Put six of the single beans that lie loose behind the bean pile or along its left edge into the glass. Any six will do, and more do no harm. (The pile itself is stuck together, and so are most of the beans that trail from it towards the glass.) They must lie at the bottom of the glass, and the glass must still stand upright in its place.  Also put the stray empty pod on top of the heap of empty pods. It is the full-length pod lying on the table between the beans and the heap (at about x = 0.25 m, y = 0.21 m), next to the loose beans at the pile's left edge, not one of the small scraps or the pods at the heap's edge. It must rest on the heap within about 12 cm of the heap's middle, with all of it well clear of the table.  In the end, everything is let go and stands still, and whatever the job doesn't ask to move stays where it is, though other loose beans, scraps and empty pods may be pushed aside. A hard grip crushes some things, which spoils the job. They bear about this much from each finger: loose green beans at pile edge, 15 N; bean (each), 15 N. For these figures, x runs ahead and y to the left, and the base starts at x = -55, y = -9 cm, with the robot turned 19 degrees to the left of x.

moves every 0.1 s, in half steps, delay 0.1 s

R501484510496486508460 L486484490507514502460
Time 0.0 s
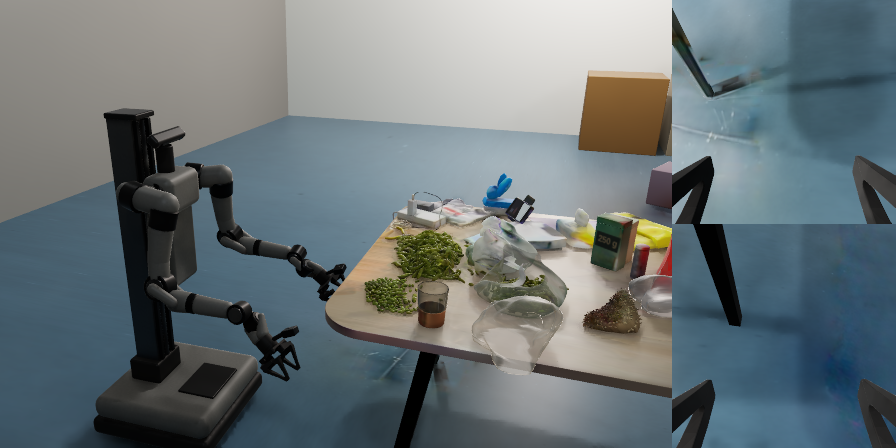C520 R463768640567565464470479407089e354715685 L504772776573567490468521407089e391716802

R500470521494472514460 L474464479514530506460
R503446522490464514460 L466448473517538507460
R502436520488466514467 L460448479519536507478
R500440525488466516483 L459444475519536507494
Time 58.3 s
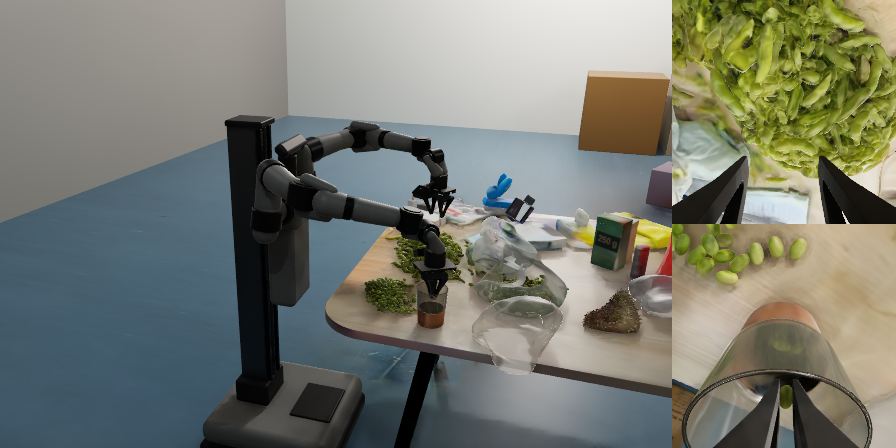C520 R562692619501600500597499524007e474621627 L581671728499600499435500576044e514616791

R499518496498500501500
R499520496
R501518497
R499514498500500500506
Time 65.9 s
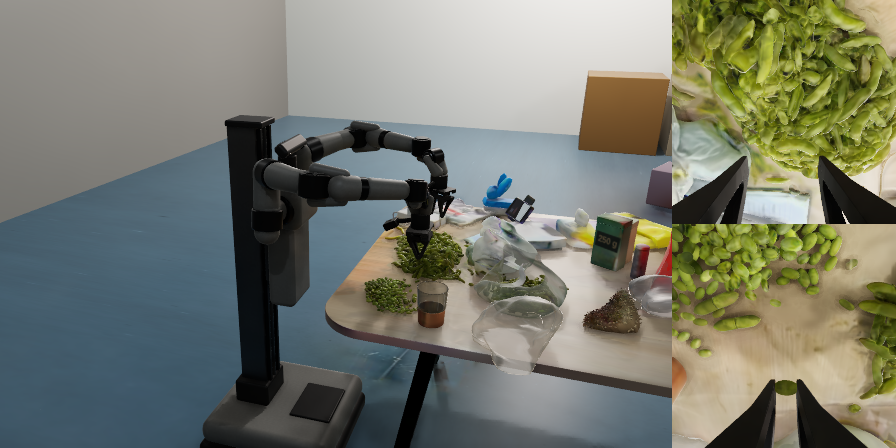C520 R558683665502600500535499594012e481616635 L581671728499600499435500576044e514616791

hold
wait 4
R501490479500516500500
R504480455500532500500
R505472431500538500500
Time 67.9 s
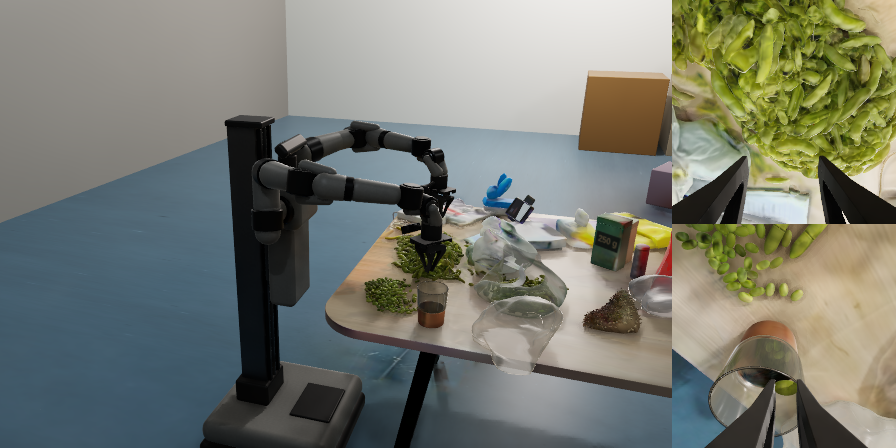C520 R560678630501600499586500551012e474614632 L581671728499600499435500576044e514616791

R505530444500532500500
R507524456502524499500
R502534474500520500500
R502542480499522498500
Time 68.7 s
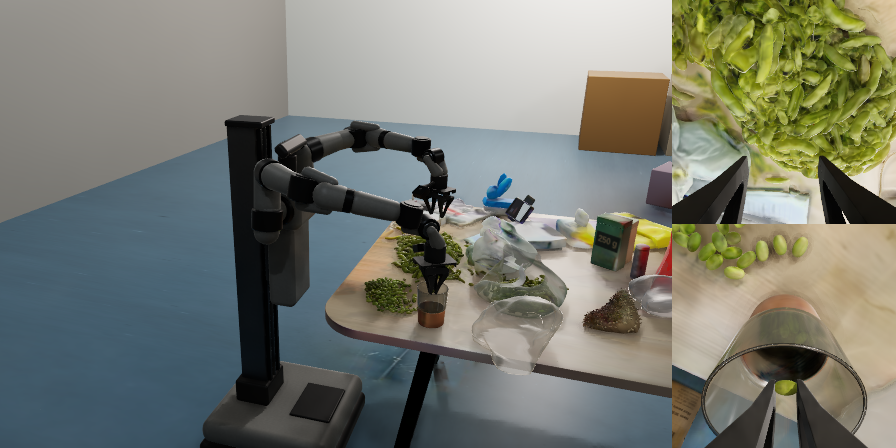C520 R562689618501600499597499525012e475618630 L581671728499600499435500576044e514616791

R502522499
R502520499
R502516499
R502518499
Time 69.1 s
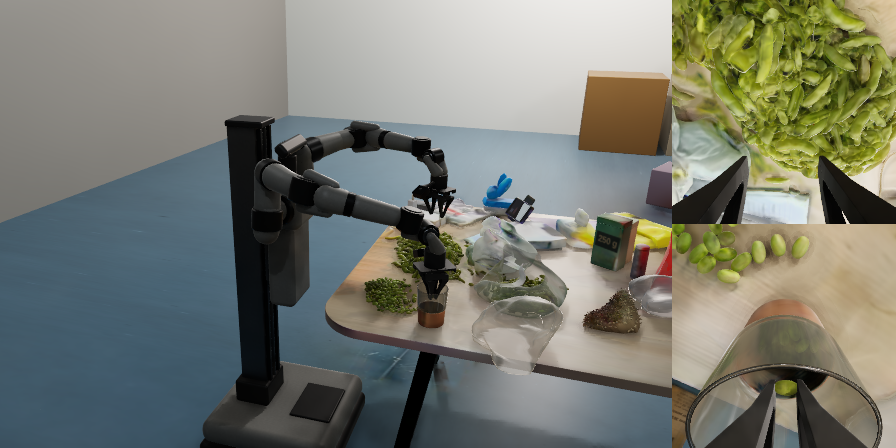C520 R562693618501600500597499524012e476619630 L581671728499600499435500576044e514616791

R502518499
R500516500
R500510500497498499506
R502504499497498499506
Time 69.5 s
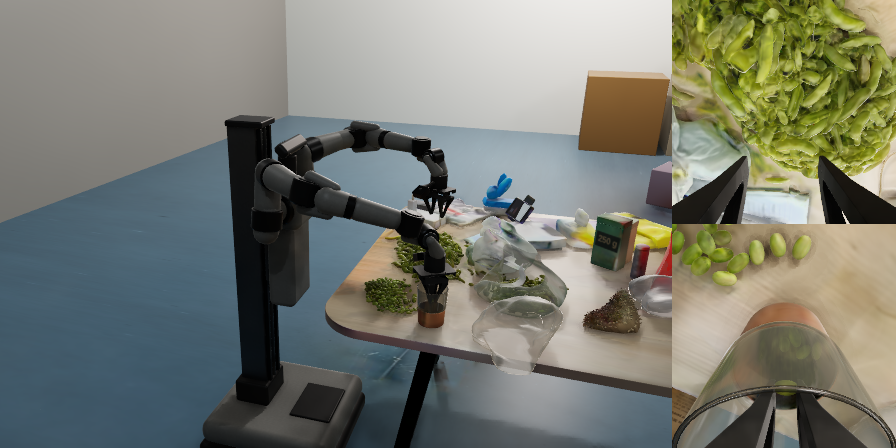C520 R562695618501600500597499524013e476620630 L581671728499600499435500576044e514616791

hold
R501498496
R501498496
R501500497
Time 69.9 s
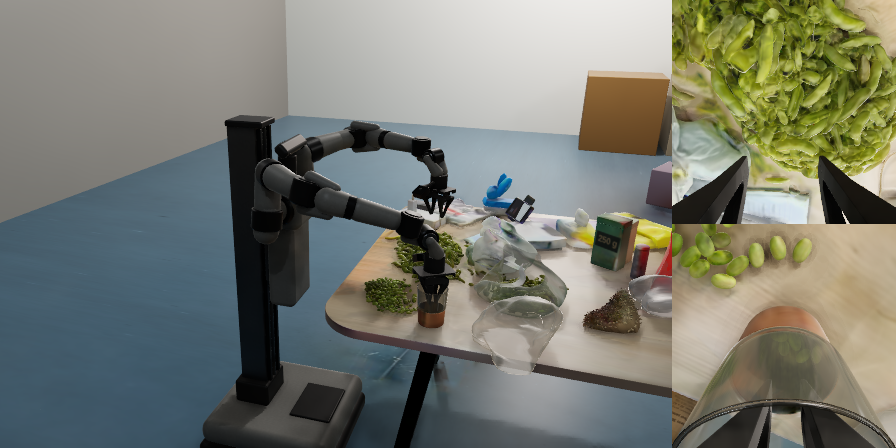C520 R562696619501600499597499525017e476620630 L581671728499600499435500576044e514616791

hold
hold
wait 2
R500474500
R500450500
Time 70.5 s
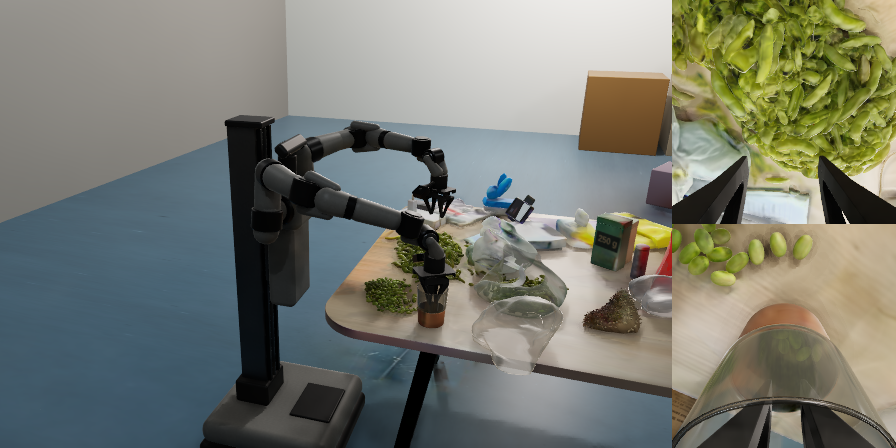C520 R562696618501600499597499525017e476619630 L581671728499600499435500576044e514616791

R499428509500486500508
R501414516502470499508
R496426535502464499505
R492444547502464499500
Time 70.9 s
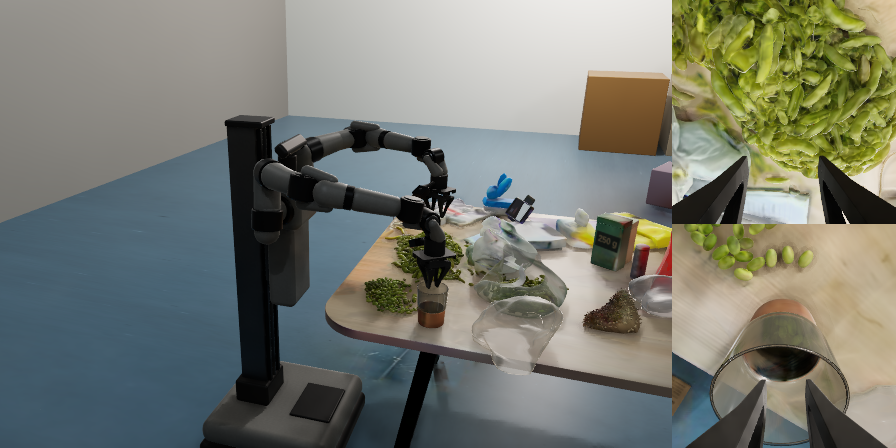C520 R562683621501600498592499538024e475616631 L581671728499600499435500576044e514616791

R490468566503462501500
R487486571501464502500
R492494553500476500500
R493502551500476500500
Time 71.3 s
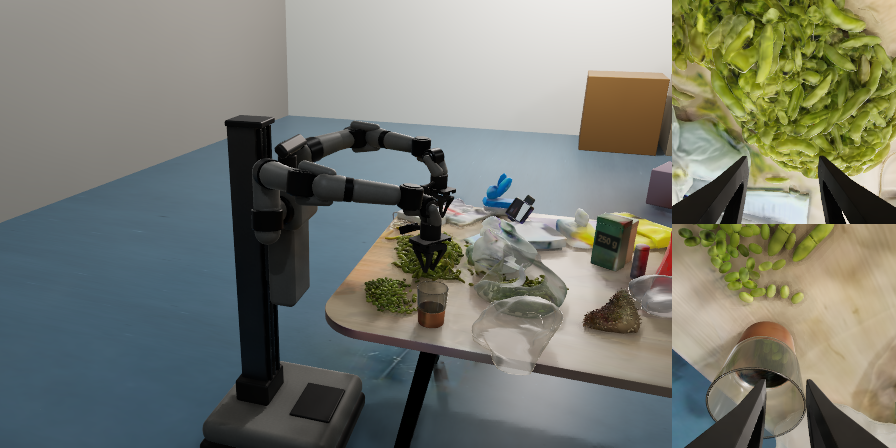C520 R560677633501600499581499559024e474614632 L581671728499600499435500576044e514616791

R491512562502468499500
R491514551501474502500
R492518553501474502500
R491524557498468501500
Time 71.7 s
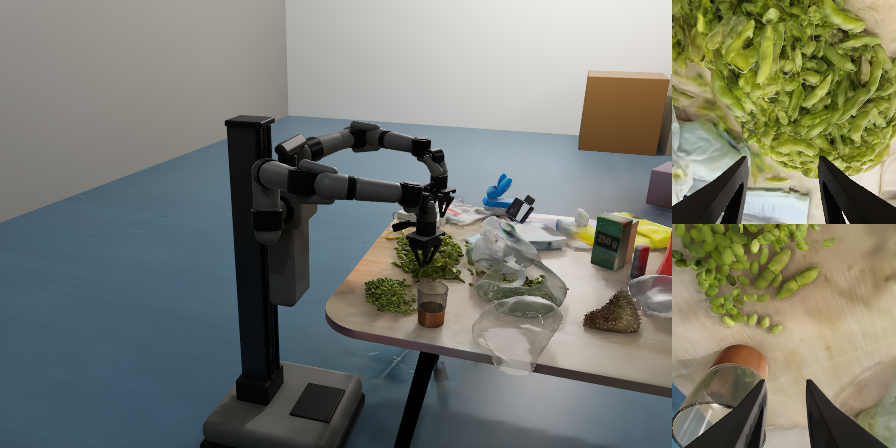C520 R559679643502600500570499572024e474613633 L581671728499600499435500576044e514616791

R490522547500474500500
R491526551501472502500
R491532556500468500500
R492528547501474502500
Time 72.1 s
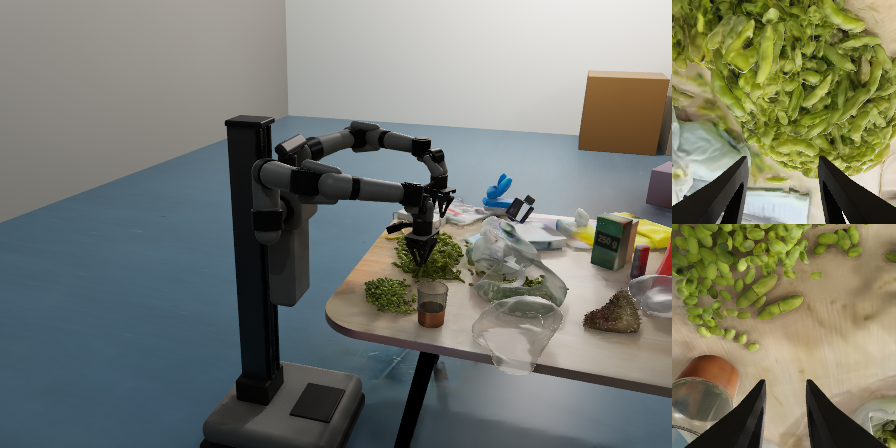C520 R558683652503600499555499584024e476614633 L581671728499600499435500576044e514616791

R489532552501472504500
R490538554501468502500
R491532545501474502500
R491536549501472502500
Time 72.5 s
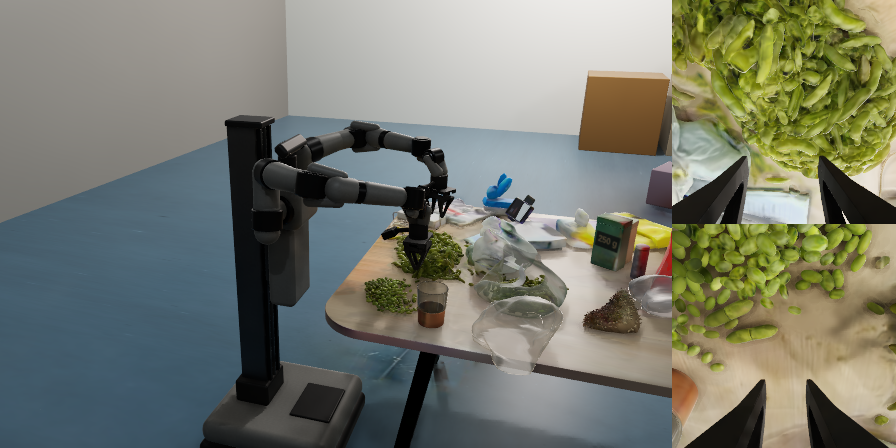C520 R556690662502600499538500593024e480616634 L581671728499600499435500576044e514616791

R491542551500468500500
R489536545503474501500
R492534540503476503500
R495536531501476502500
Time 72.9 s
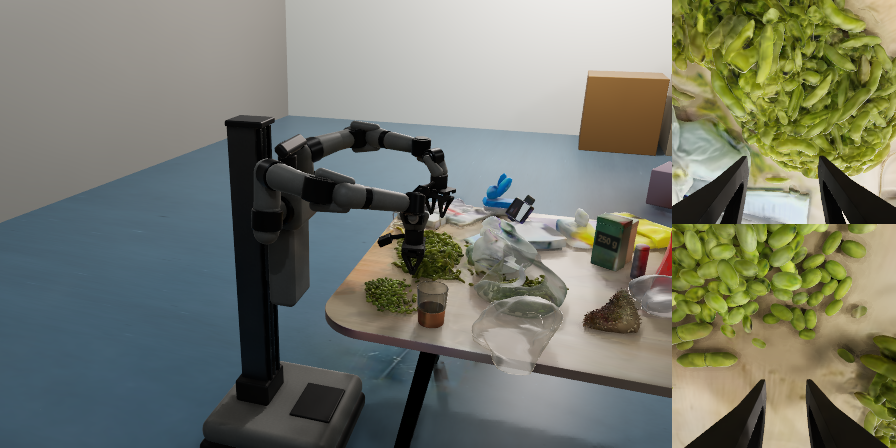C520 R555697670502600500520500598024e484620635 L581671728499600499435500576044e514616791

R493538530501476502500
R493536519501486502500
R497528509
R499526504
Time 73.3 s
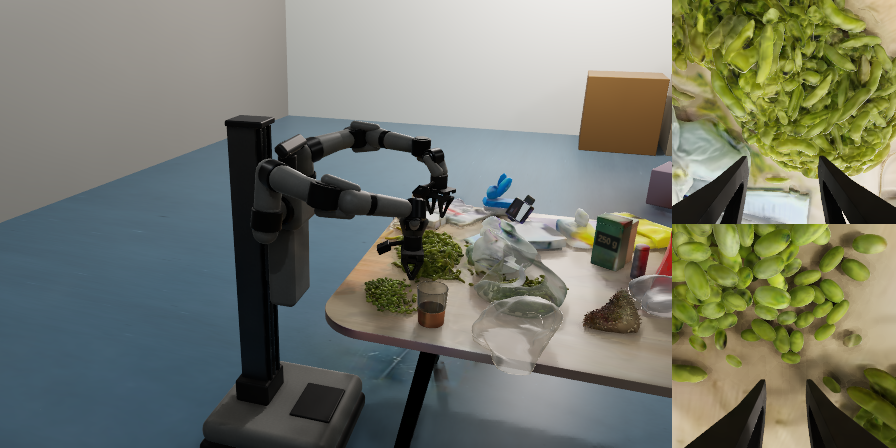C520 R554704674501600499509501600024e488624636 L581671728499600499435500576044e514616791

R499522503
R499518504
R499516503
R499518504
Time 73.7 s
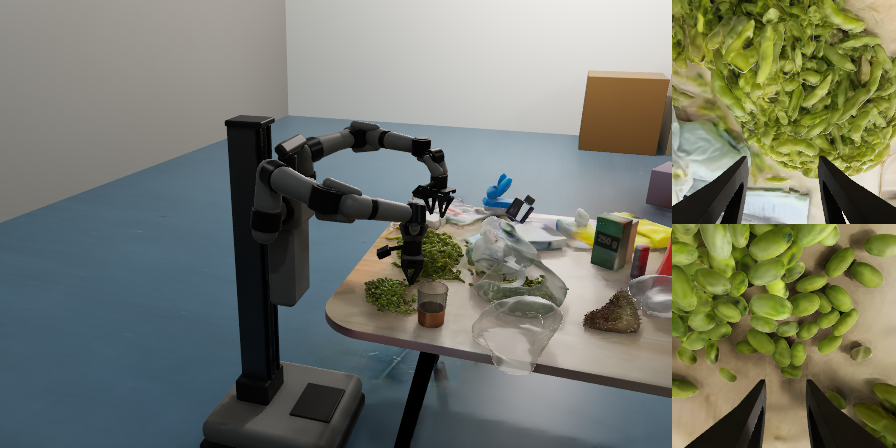C520 R554707674501600499508501600024e488626635 L581671728499600499435500576044e514616791

R499518504
R499514504
R499508504
R499504504
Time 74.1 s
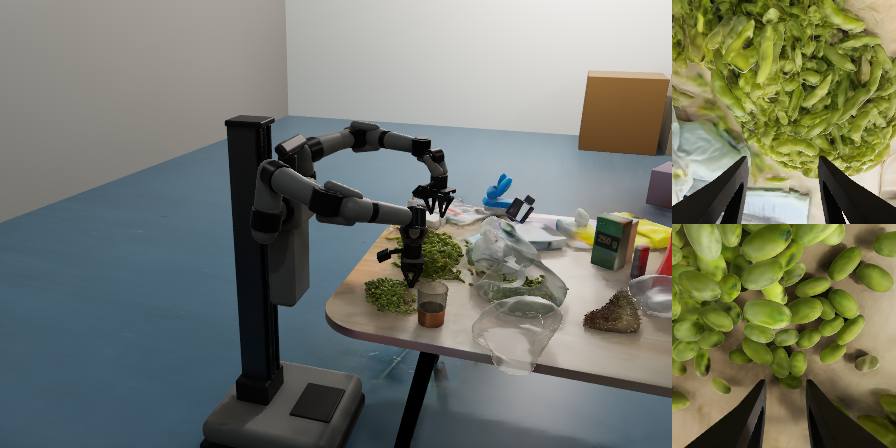C520 R555710674501600500508500600024e489628635 L581671728499600499435500576044e514616791

R499502504
hold
R499502504
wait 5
R496500501
R494500502
R496498501502500499486
R499498496500502500486
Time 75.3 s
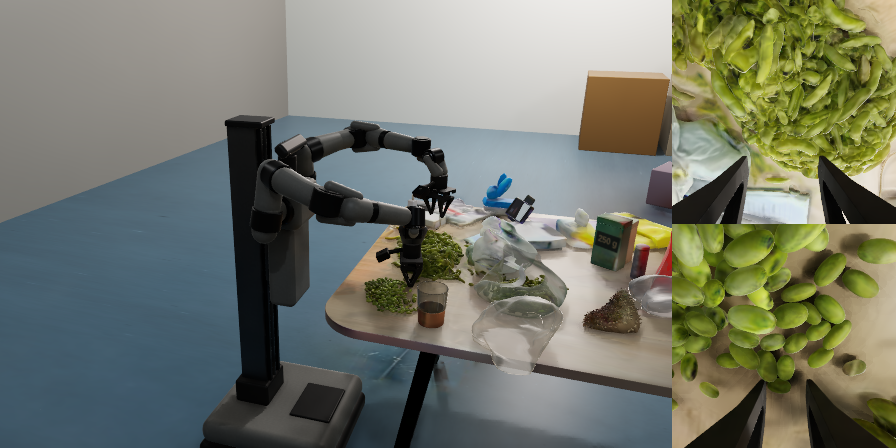C520 R554710676502600501507499600021e489628635 L581671728499600499435500576044e514616791

R500500494500502500493
R499500492
R499500492
R500500494
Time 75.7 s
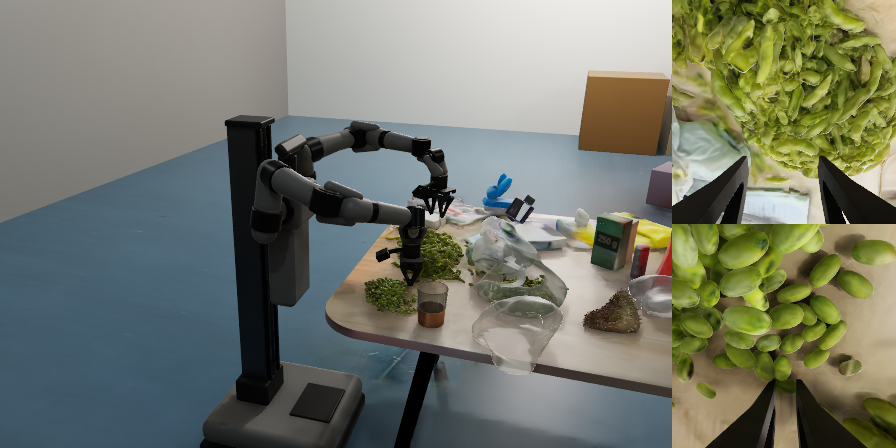C520 R554710676502600501508499600012e489628635 L581671728499600499435500576044e514616791

R501474496
R499450498
R502412487498516501500
R506392473498532501500
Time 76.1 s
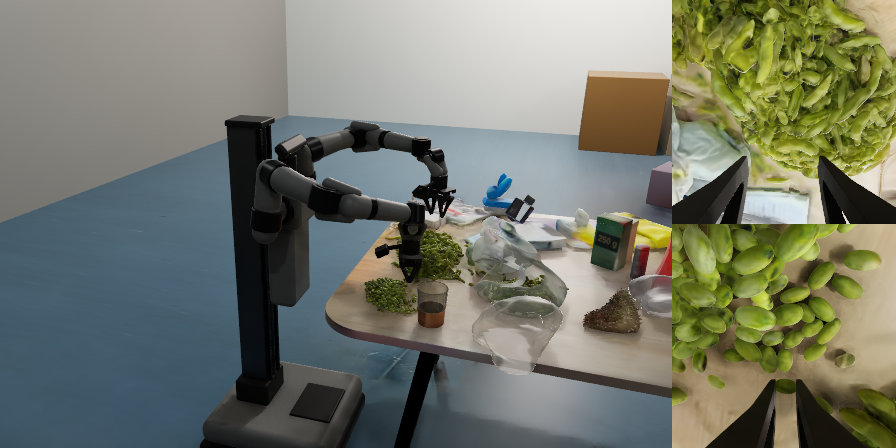C520 R553705676500600501509499600012e487624635 L581671728499600499435500576044e514616791

R516386446497540497500
R515396430499540496500
R507442451499524498500
R504482480497508499500
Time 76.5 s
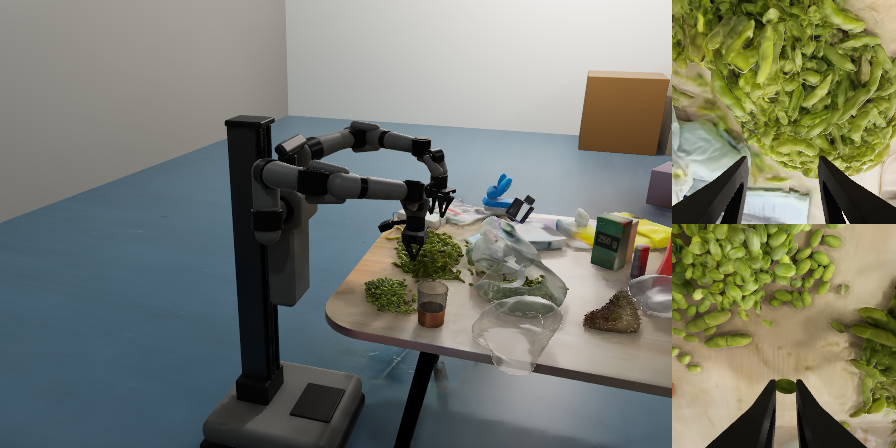C520 R555683667502600501533498594012e480614636 L581671728499600499435500576044e514616791

hold
R499504504
R499502504
R499502504
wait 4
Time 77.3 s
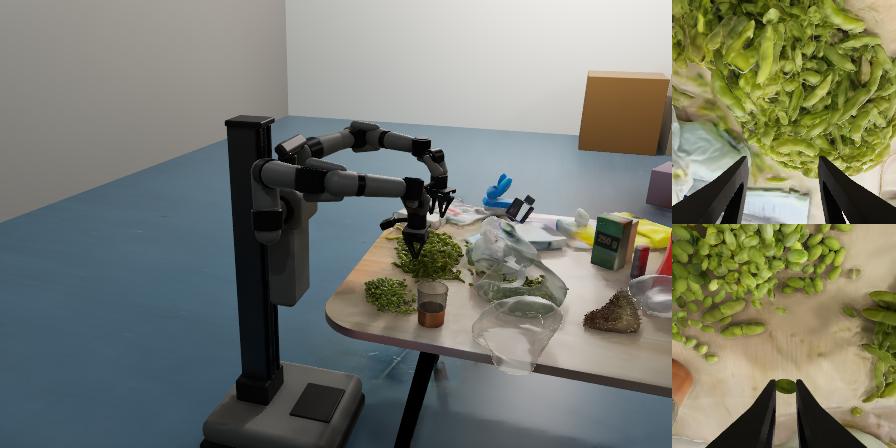C520 R556682665502600500536499593012e479613636 L581671728499600499435500576044e514616791

R503498476500516500500
R506494452500532500500
R509486430500538500500
R512480419499538498500
R511482442499526498500
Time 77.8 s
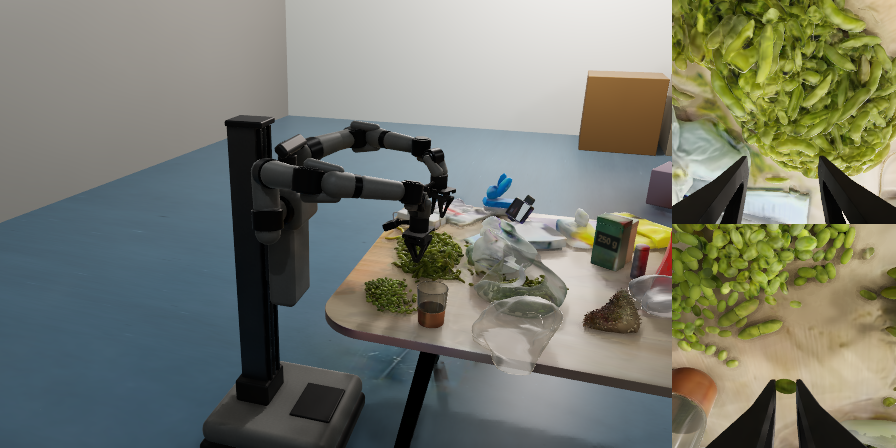C520 R556683659500600501549499587012e477613635 L581671728499600499435500576044e514616791

R508486445499526498500
R510484434499532498500
R507486443499526498500
R508486439499528498500
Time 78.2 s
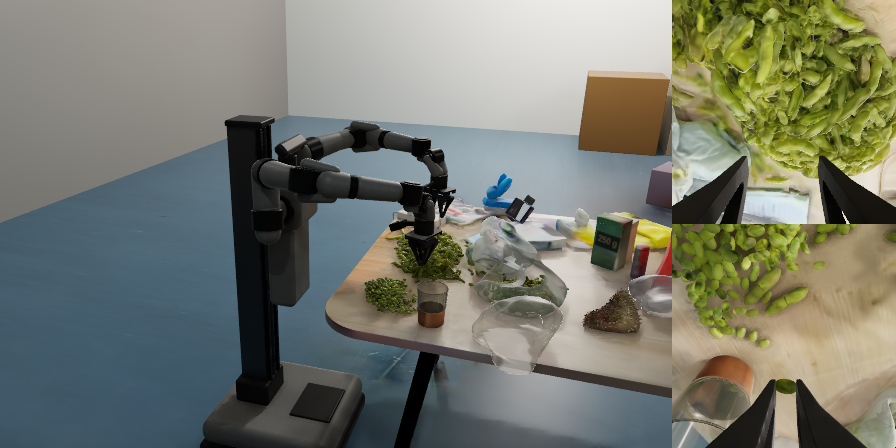C520 R558680646501600500568499574012e475613633 L581671728499600499435500576044e514616791

R510488432500532500500
R508490445499524498500
R505496444499526498500
R511498436500532500500
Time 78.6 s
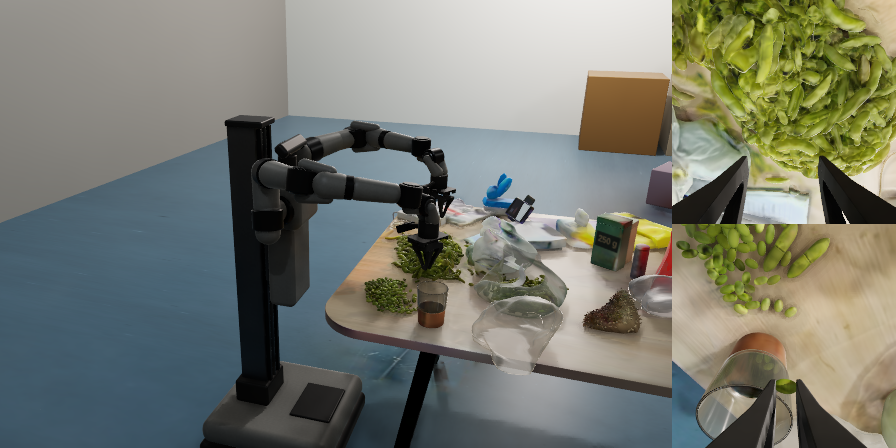C520 R559678635501600499580500560012e474613633 L581671728499600499435500576044e514616791

R508500447500526500500
R507514449502526499500
R509522444501532497500
R507542449499534498500
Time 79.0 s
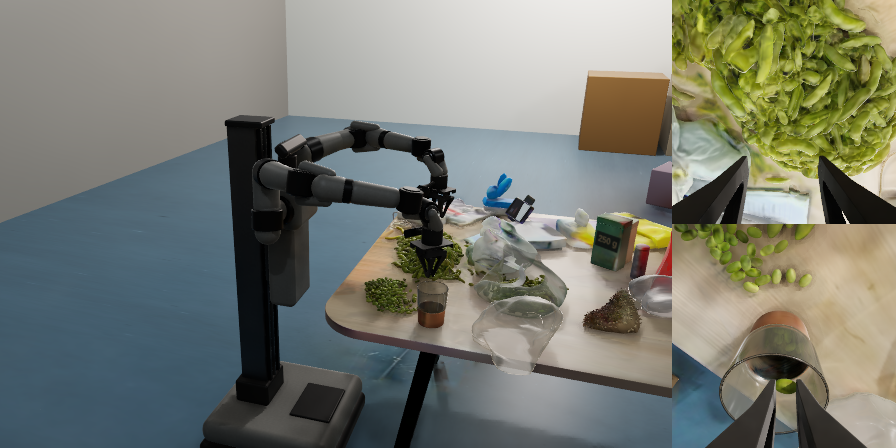C520 R560680624500600499591500542012e474614632 L581671728499600499435500576044e514616791

R505548471499526498500
R501544485500520500500
R502536493500510500500
R504526501
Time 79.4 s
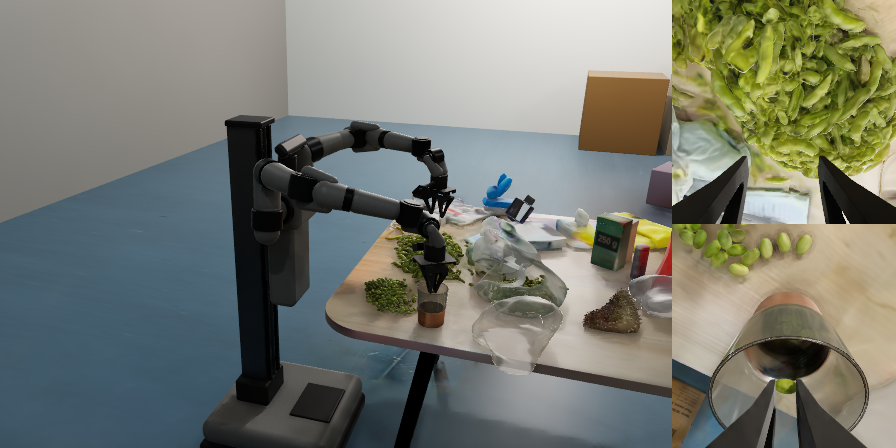C520 R561688618500600499597500525012e475617631 L581671728499600499435500576044e514616791

R503522501
R502520499
R501518496
R503516497
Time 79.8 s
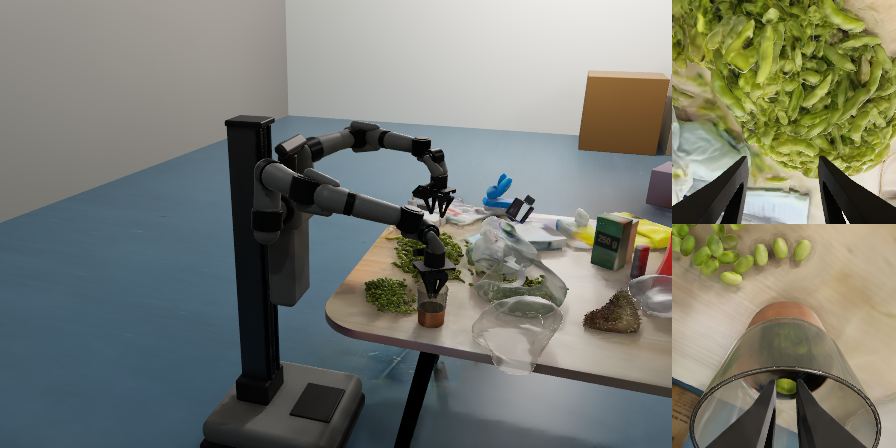C520 R561693619501600500597500524012e476618630 L581671728499600499435500576044e514616791

R503516497
R503514497
R501512496
R503506495499500498506
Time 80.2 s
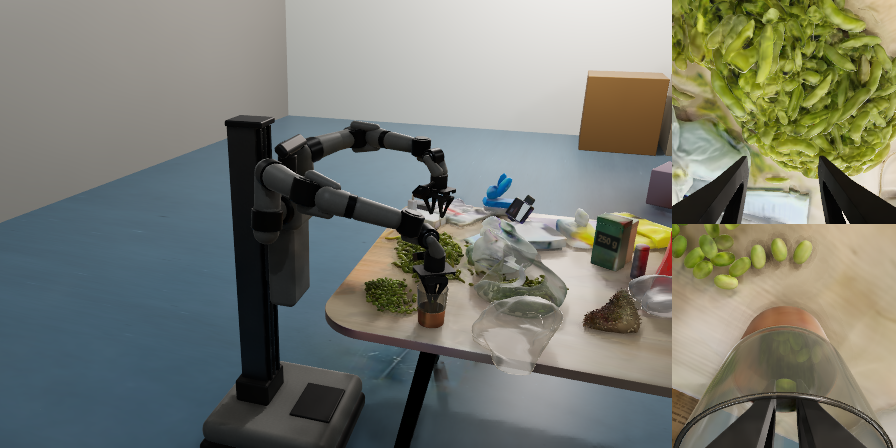C520 R561695619500600500597500525012e476619630 L581671728499600499435500576044e514616791

R503502497499500498506
R503498497499500498505
R503498497
R503498497
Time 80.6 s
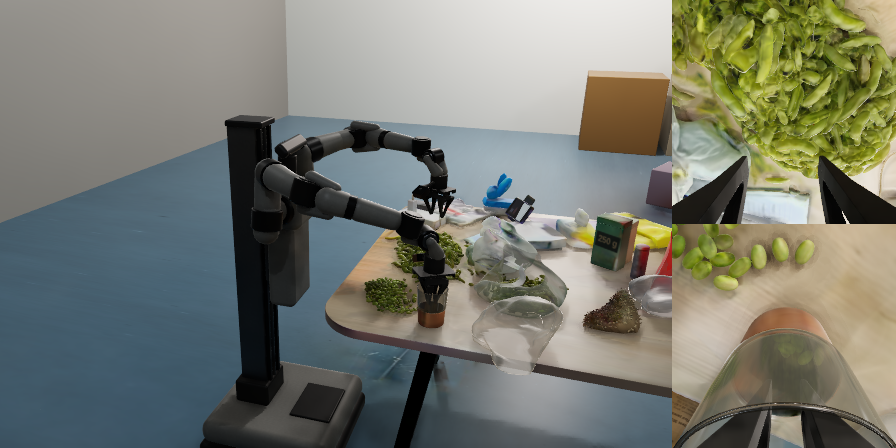C520 R561696619500600500597500524017e476620630 L581671728499600499435500576044e514616791

R503496497
R503498495
R501498496
hold
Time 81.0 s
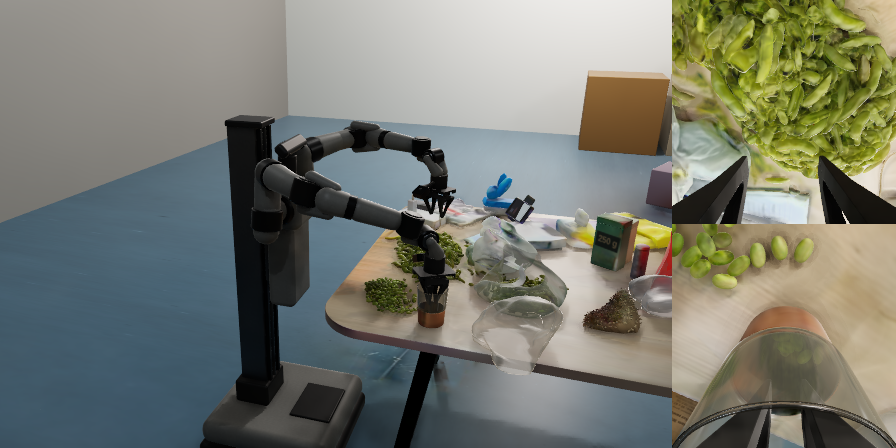C520 R561696619501600500597499525017e476620630 L581671728499600499435500576044e514616791

hold
R500470500
R500440500
R503414491
R508396485
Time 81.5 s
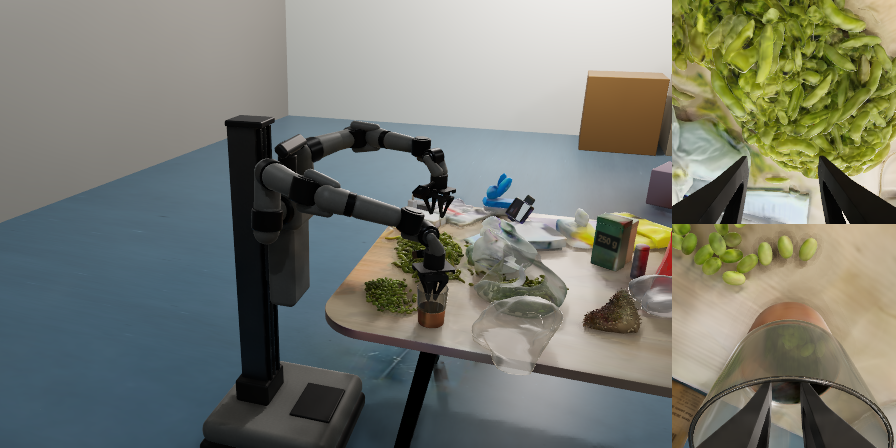C520 R561691619499600499597501525017e476618630 L581671728499600499435500576044e514616791

R509410462499500498528
R511426450500500500528
R508462466500502500515
R501498496
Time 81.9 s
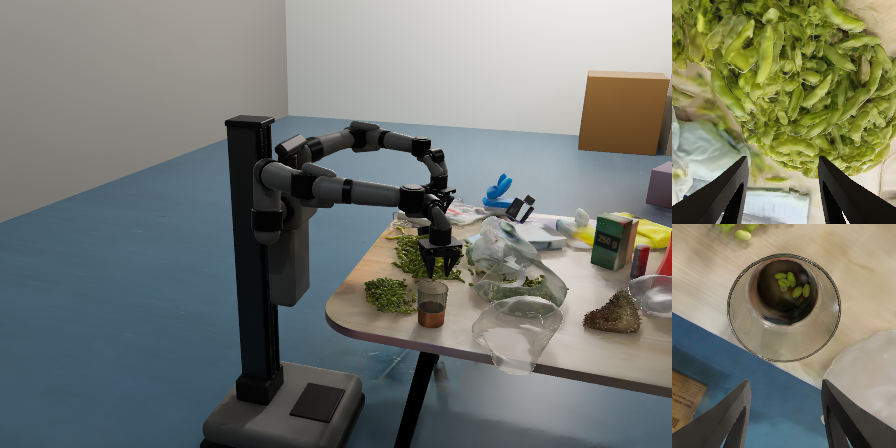C520 R564672610503600499597497523044e477615632 L581671728499600499435500576044e514616791

R498512507499496504500
R500506506
R499502504
hold
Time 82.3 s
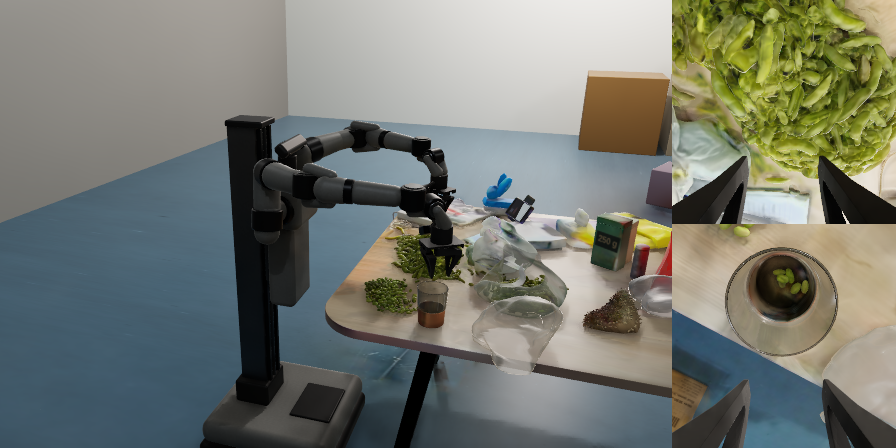C520 R564672610502600499597498524044e477616632 L581671728499600499435500576044e514616791

hold
hold
hold
hold
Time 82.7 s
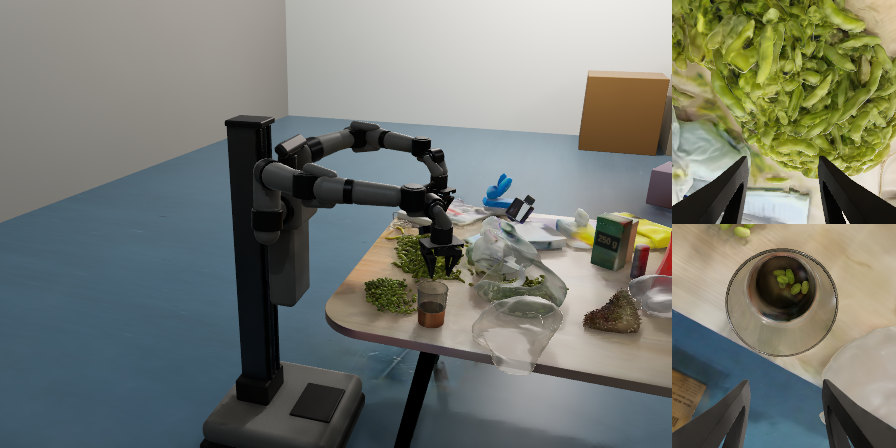C520 R564672610502600499597498524044e477616632 L581671728499600499435500576044e514616791

hold
hold
hold
hold
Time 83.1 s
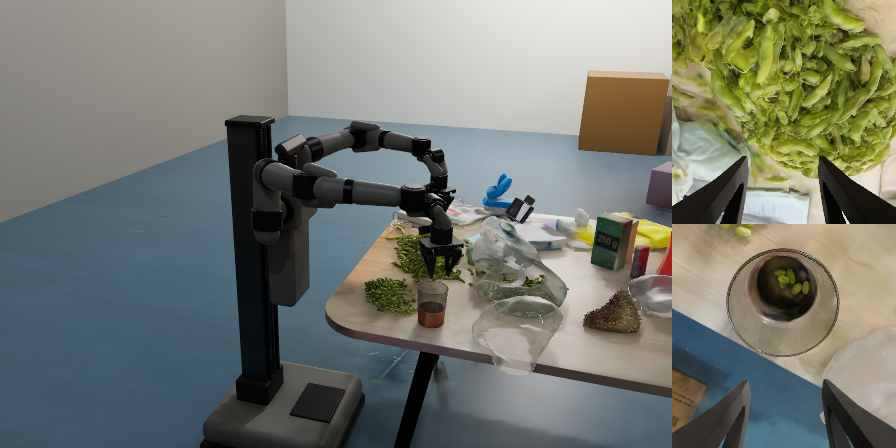C520 R564672610502600499597498524044e477616632 L581671728499600499435500576044e514616791

hold
hold
hold
hold
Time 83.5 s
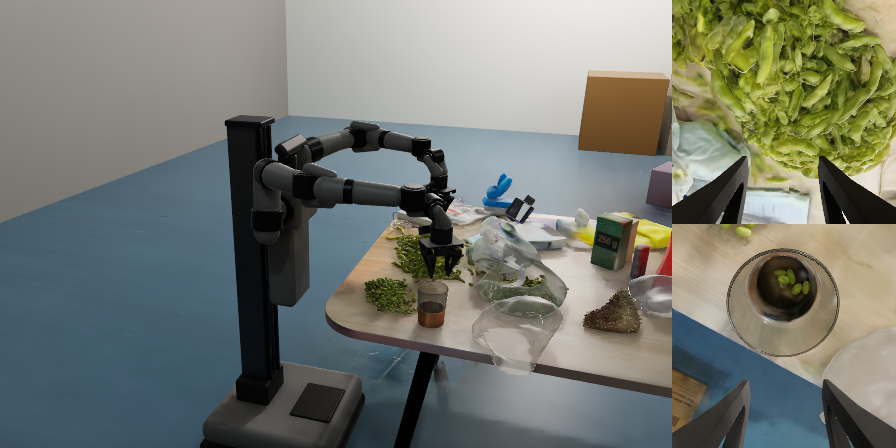C520 R564672610502600499597499524044e477616632 L581671728499600499435500576044e514616791

done
